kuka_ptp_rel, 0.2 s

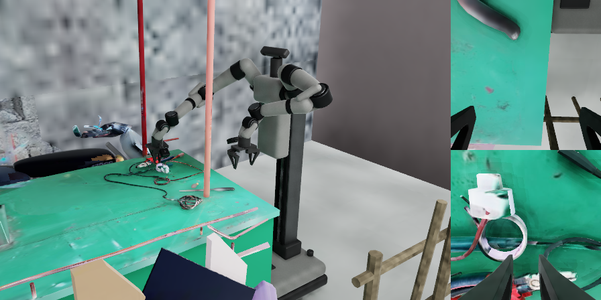R joints -46 37 -51 -77 -34 28 -78, 530 -274 66, 0 -18 -98, 100 -2 0, 21. L joints -54 72 -74 -142 -7 59 -57, 310 172 141, 3 0 -100, -100 1 -3, 89. Camera 1312 1494 817, -53 -78 -34, -83 56 0

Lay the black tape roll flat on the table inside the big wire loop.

R: PTP_REL {A1 0.48, A2 -0.70, A3 0.32, A4 1.31, A5 -0.54, A6 -0.99, A7 0.40}
R: GRIP(21.8)
